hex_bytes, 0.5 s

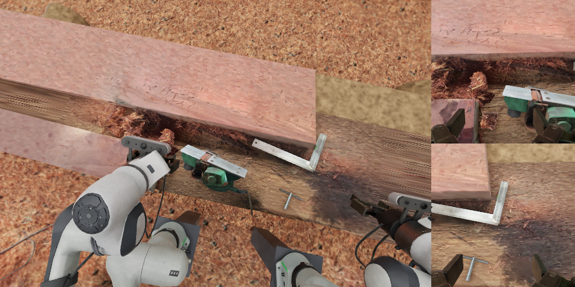R 508 698 -40, 9 90 42, 98 0 -21, 87. L -184 673 114, 11 88 45, 97 0 -23, 88. Camera 1053, 0 98 22, 100 0 0

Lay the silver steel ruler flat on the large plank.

90A7AAAC97D674789130C800800800800800800000
